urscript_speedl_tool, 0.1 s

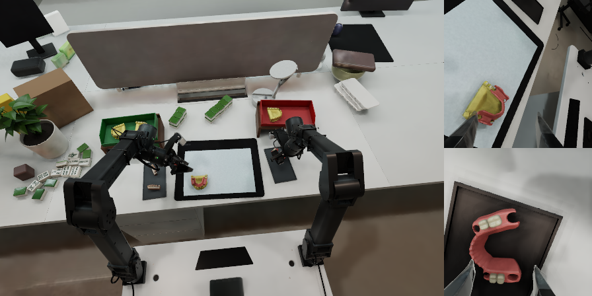R 248 864 496, -10 98 19, 90 0 44, 54. L -143 751 395, 78 62 -3, 42 -56 -72, 52. Camera 887, -1 84 54, 100 2 0

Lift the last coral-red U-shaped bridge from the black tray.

speedl(in_tool([-0.004, -0.001, -0.005, -0.03, -0.04, 0.01]), a=5) # right
rq_move(111) # right
speedl(in_tool([0.000, 0.000, 0.000, 0.00, 0.00, 0.00]), a=5) # left
rq_move(102) # left
